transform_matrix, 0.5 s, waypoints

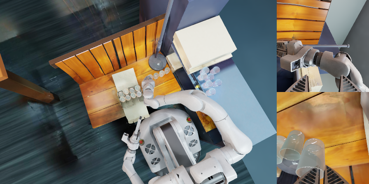R 636 -40 119, 57 -31 -76, 41 91 -6, 7. L 341 171 251, 71 -60 38, -26 28 93, 54. Camera 356 179 1468, 14 -7 -99, -41 -91 0
right matrix: -0.712 0.405 0.573 0.636 0.272 0.912 -0.306 -0.040 -0.647 -0.062 -0.760 0.119; gripper: 0.007
left matrix: 0.655 -0.258 0.711 0.341 0.755 0.276 -0.595 0.171 -0.043 0.926 0.375 0.251; gripper: 0.054

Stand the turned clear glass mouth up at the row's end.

right matrix: -0.717 0.394 0.575 0.639 0.257 0.916 -0.308 -0.045 -0.648 -0.073 -0.758 0.069; gripper: 0.002
left matrix: 0.652 -0.259 0.713 0.341 0.758 0.272 -0.594 0.172 -0.040 0.927 0.374 0.252; gripper: 0.056
